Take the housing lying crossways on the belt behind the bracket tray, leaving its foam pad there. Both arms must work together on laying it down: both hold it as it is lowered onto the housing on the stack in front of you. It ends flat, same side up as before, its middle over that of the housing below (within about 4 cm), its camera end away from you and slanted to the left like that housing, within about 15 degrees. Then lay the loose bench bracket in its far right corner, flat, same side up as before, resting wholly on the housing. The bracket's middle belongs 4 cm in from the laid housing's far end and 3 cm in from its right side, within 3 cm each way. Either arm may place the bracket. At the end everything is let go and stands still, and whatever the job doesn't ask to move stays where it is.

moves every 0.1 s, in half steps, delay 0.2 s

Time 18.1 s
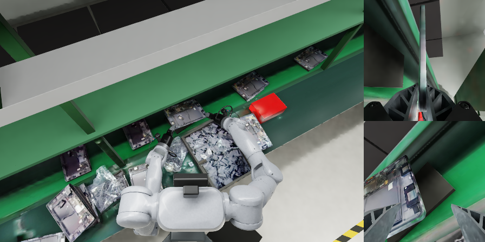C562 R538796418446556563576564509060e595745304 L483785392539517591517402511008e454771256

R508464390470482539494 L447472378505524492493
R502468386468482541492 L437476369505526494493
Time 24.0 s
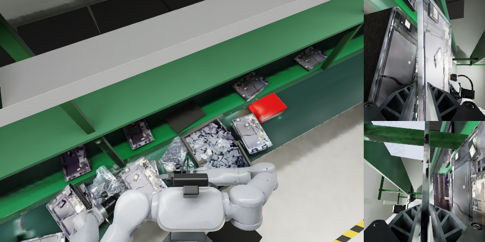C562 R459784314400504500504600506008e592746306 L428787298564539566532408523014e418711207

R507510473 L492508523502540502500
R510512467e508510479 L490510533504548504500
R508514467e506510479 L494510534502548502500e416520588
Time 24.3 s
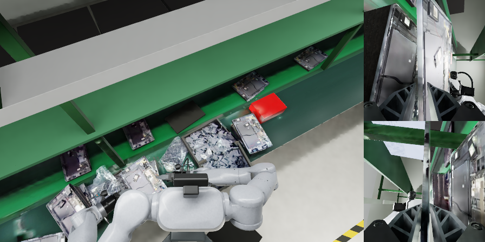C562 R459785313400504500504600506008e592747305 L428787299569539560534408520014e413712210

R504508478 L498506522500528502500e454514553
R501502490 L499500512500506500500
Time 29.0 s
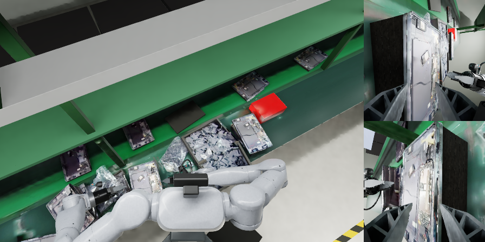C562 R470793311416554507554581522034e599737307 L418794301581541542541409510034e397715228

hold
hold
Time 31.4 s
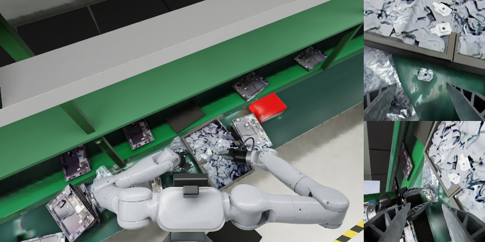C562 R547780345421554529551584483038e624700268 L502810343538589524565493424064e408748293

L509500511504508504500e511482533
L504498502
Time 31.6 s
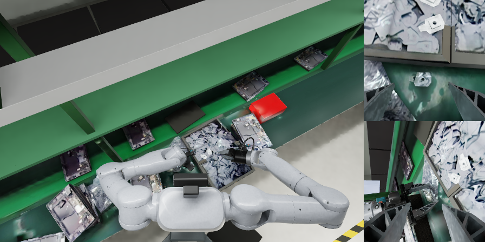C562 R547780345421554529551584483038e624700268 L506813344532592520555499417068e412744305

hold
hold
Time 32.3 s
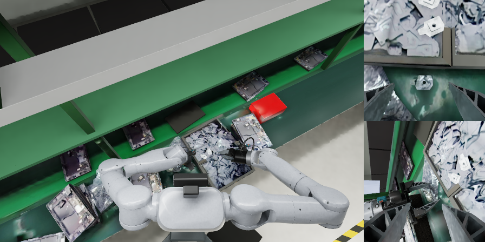C562 R547780345421554529551584483038e624700268 L507813345532593520553500415068e413742308

hold
L502504502500500500484
L502510502500502500484
L502514502500502502491e502478522
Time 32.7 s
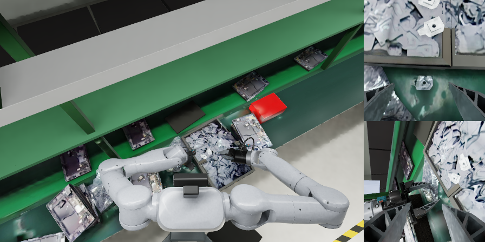C562 R547780345421554529551584483038e624700268 L507813345532593520553500415065e413742308

L500516504500502502500e503472528
L499514508
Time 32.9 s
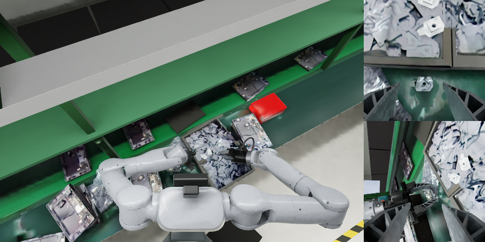C562 R547780345421554529551584483038e624700268 L507814345532593520553500415053e414741309

L498508504
L500508500500502500500e502478520
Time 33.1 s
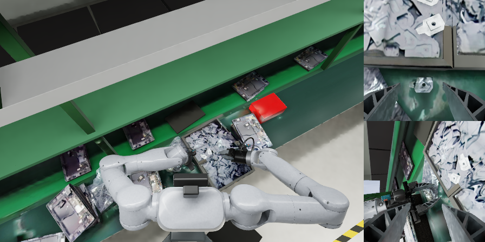C562 R547780345421554529551584483038e624700268 L507816346532593520552500415053e414739312

L500512502e503472524
L495514506
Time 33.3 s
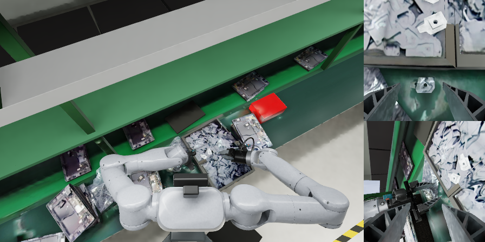C562 R547780345421554529551584483038e624700268 L508817346532593519552500415053e414738313

L500514502
L500516500500502500500
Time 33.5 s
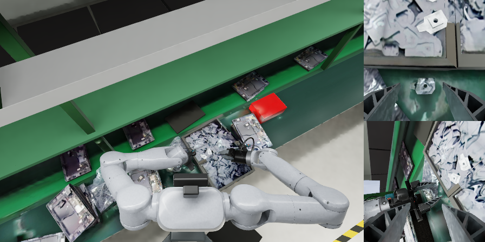C562 R547780345421554529551584483038e624700268 L507818346532593520552500414053e415736315

L500512498e506480519
L498512498e506476521
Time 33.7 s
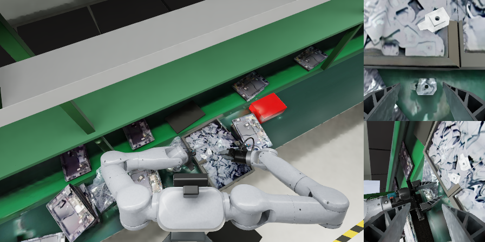C562 R547780345421554529551584483038e624700268 L508819347532593520551500414053e415735316

L498512504
L498514502
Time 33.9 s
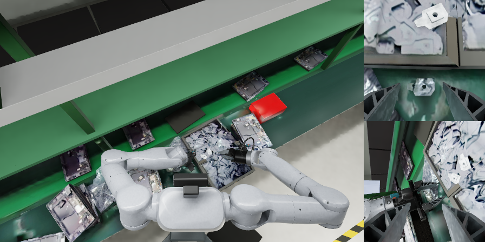C562 R547780345421554529551584483038e624700268 L508821346533593519551500414053e415734317

L500516500
L500516498
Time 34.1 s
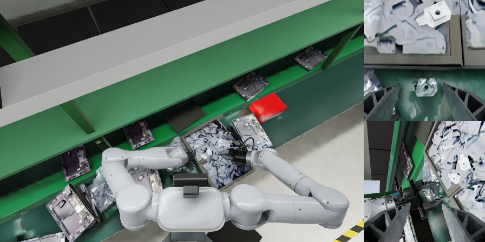C562 R547780345421554529551584483038e624700268 L507822347532593519551500414053e416733318

L501512494e507490511
L500508496e507486513
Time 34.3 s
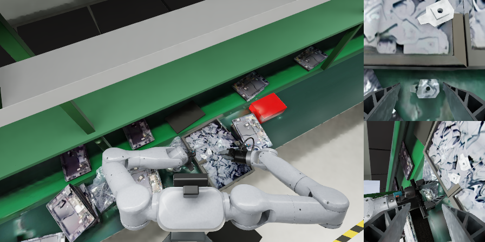C562 R547780345421554529551584483038e624700268 L507823347532593520551501414053e417733318

L498506502
L498506502
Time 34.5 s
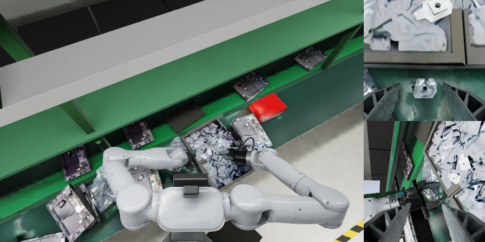C562 R547780345421554529551584483038e624700268 L508825346532593519551500414053e417733319

L500506500
L500506498
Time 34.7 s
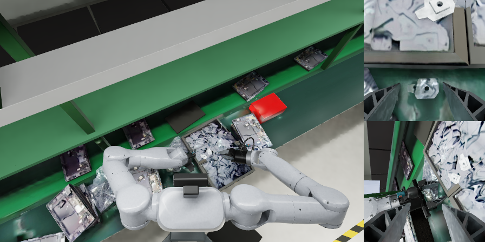C562 R547780345421554529551584483038e624700268 L507825346532593519551500414053e417732320

L500506498
L500506496e505492509
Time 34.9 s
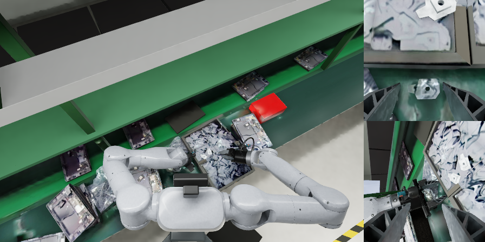C562 R547780345421554529551584483038e624700268 L507825347532593519551500414053e418732320

L500508496e505492509
L500500500
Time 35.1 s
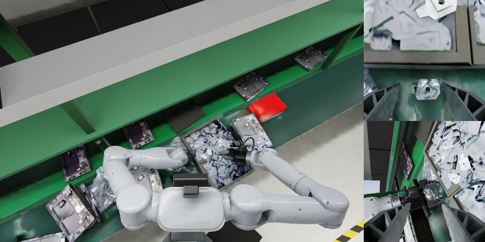C562 R547780345421554529551584483038e624700268 L508826347532593519551500414053e418732320

L500500500
hold
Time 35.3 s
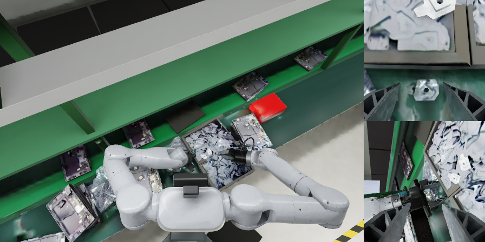C562 R547780345421554529551584483038e624700268 L508826346533593519551500414053e418731321

hold
L498502500500500500482
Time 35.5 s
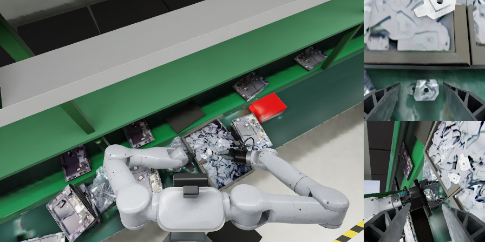C562 R547780345421554529551584483038e624700268 L508826346532593519551500414053e418731321

L498502500500500500482
L500502498500500500490
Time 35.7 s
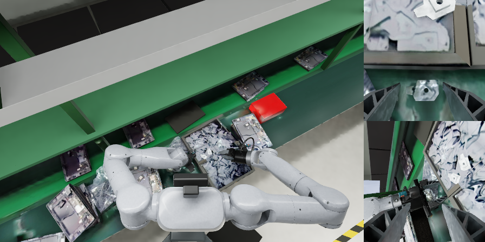C562 R547780345421554529551584483038e624700268 L508826347532593519551500414049e419731321

L500502498500500500494
L500502500500500500494
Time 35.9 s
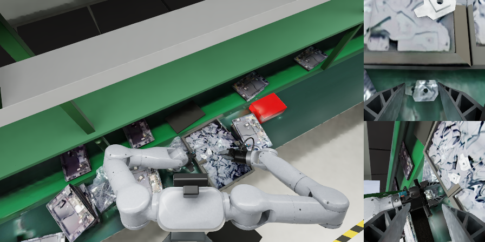C562 R547780345421554529551584483038e624700268 L508826347532593519551500414041e419731321

L500502500500500500494
L500486498500500500504
L500470498
L502440502
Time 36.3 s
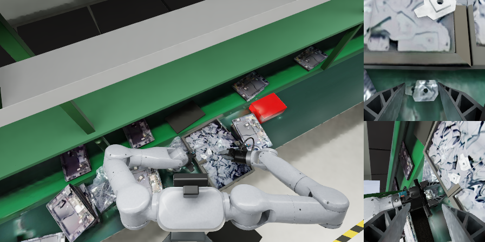C562 R547780345421554529551584483038e624700268 L508826346532593519551500414041e418731321

L501422508
L503448508
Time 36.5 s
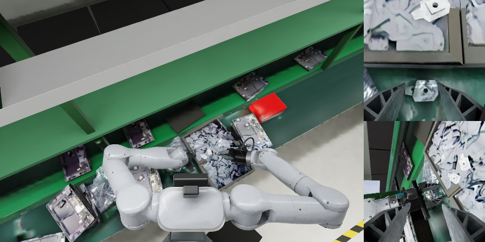C562 R547780345421554529551584483038e624700268 L508823345532593519551500414041e417730321

L501480506
L498496502
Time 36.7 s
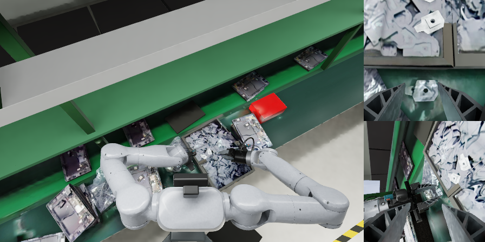C562 R547780345421554529551584483038e624700268 L508816346532593519551500414041e416727321

hold
hold
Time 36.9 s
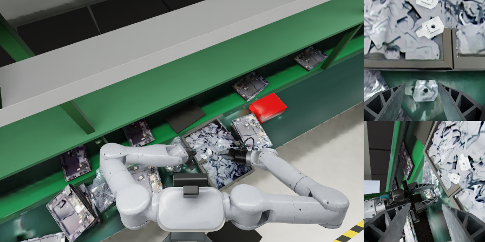C562 R547780345421554529551584483038e624700268 L508815346532593519551500414041e415727321

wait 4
L482464496
L463430490502500498500
L443408490
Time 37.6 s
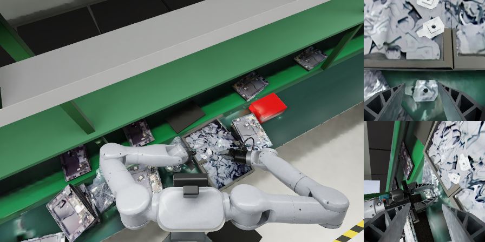C562 R547780345421554529551584483038e624700268 L507814346532593519551500414041e414726321

L431404485504500496500
L415428483504498496500e421430431
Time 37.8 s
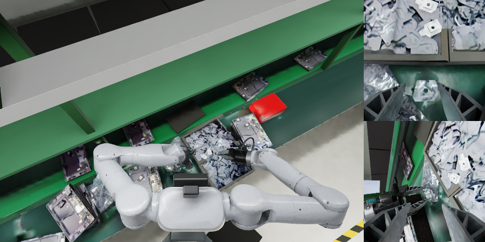C562 R547780345421554529551584483038e624700268 L503806344533592519551500414041e409721318

L402454480504498498500e421436411
L378476473
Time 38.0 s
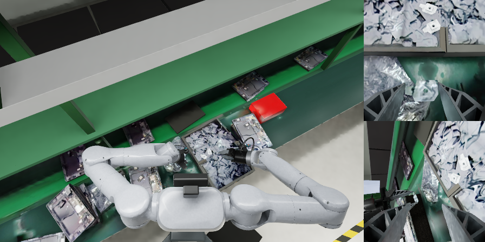C562 R547780345421554529551584483038e624700268 L496797342534592520550500414041e401715312

L365482466502498498500
L373492468
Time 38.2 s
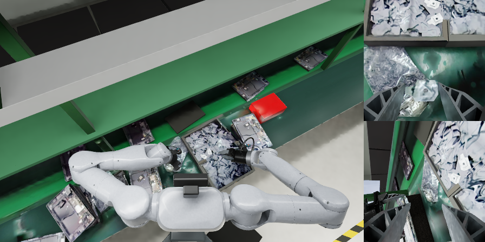C562 R547780345421554529551584483038e624700268 L485793340535591522550501413041e393709302

L390500472502494500500
L406512476
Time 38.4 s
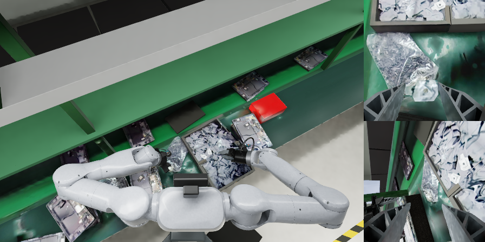C562 R547780345421554529551584483038e624700268 L472791337536591522549502413041e386705287

L414524475
L434530481
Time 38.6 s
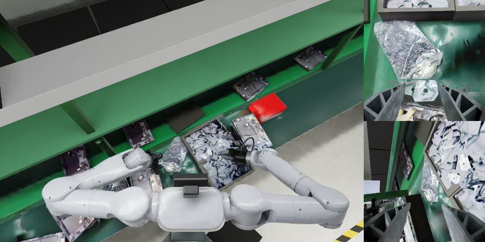C562 R547780345421554529551584483038e624700268 L462791334535590524550503413041e383703274

L451532485498496498500
L477528492
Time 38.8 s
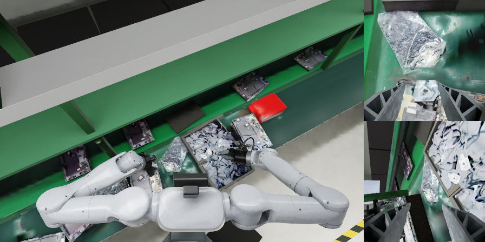C562 R547780345421554529551584483038e624700268 L454794332535590524550504414041e383702266

L488526495
L500522496
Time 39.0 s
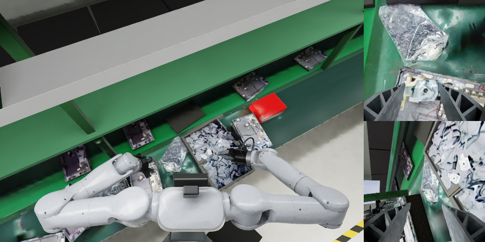C562 R547780345421554529551584483038e624700268 L450796331536590525551503414041e383701263

L500520496
L500512496
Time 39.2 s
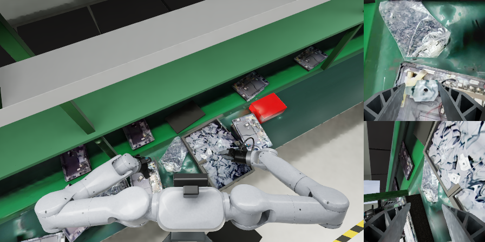C562 R547780345421554529551584483038e624700268 L449798331536590525551503414041e383702263

L502506496
L502502496
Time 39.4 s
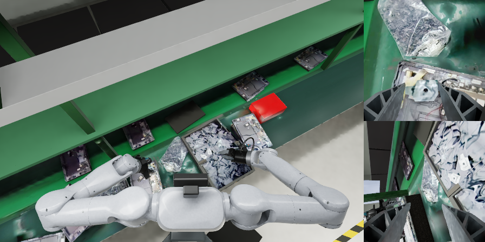C562 R547780345421554529551584483038e624700268 L449800331536590525551503414041e383702264

L502502496
L502502496
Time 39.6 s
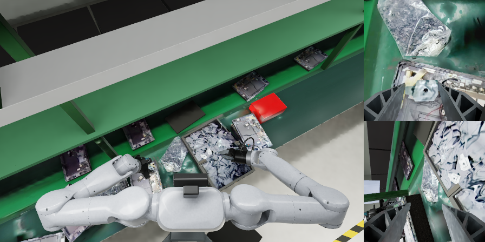C562 R547780345421554529551584483038e624700268 L449800331536590525551503414041e383702265

L500502496
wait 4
L500500500500500500514
L500500500500500500512
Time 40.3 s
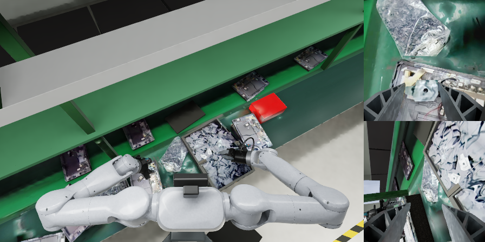C562 R547780345421554529551584483038e624700268 L449800331536590524551503414041e383702265

L500500502500500502508
hold
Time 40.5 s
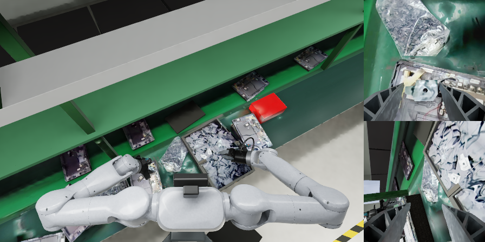C562 R547780345421554529551584483039e624700268 L450800331536590524551502414048e383702265

hold
hold
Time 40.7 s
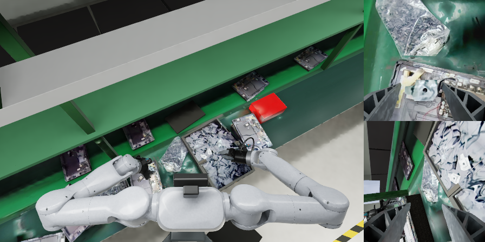C562 R547780345421554529551584483039e624700268 L450800331536590524551502414052e383702265

L500488502
L500476502
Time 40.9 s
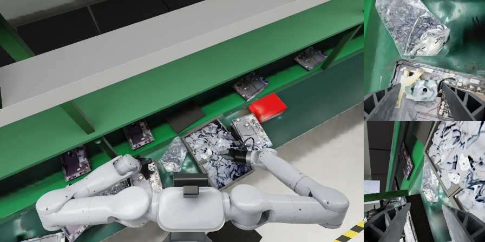C562 R547780345421554529551584483039e624700268 L450800331536590524551502414052e383702265

L500456502
L500444502
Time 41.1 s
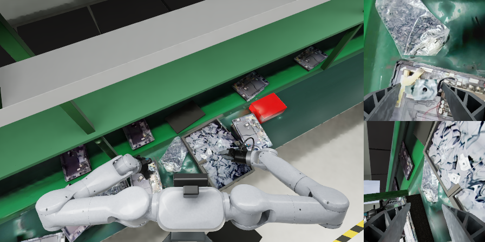C562 R547780345421554529551584483039e624700268 L449799330535591523551502414052e383702264

L499448506
L499458506
